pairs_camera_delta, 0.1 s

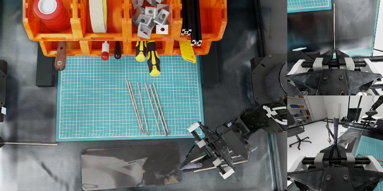R 109 184 667, -81 59 2, -58 -80 13, 7. L -410 135 735, 29 18 94, -3 98 -18, 3. Camera 791, 5 -19 -98

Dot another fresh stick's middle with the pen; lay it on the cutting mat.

R: position x=+0 y=+0 z=+0 rotation rx=-0.1 ry=+0.0 rz=+0.0 grip=-7 | L: position x=+28 y=+5 z=-18 rotation rx=-0.6 ry=-0.9 rz=-2.2 grip=-3
